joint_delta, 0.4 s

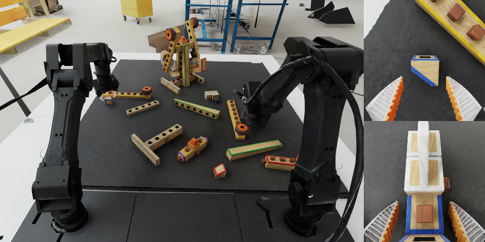R joints 11 117 51 14 27 30, 437 -306 22, 59 -38 -71, -55 -84 0, 56. L joints 7 149 132 -59 -8 -32, 555 361 54, 22 16 -96, 61 -79 1, 47. Camera -218 11 557, 77 0 -64, 1 -100 1

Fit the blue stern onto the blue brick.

R500500500500500500499 L502526508516500505499
